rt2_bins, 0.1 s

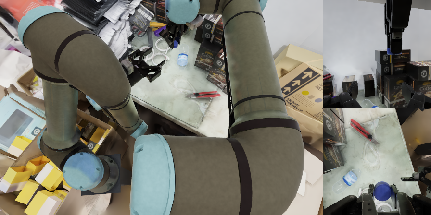R 434 -127 296, -1 0 -100, -63 77 0, 30. L 428 -64 229, 62 -78 -3, -78 -62 -3, 76. Camera -61 -37 865, 38 -4 -93, -7 -100 1

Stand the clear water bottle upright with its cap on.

0 121 113 133 128 128 128 255 135 125 122 158 118 116 34
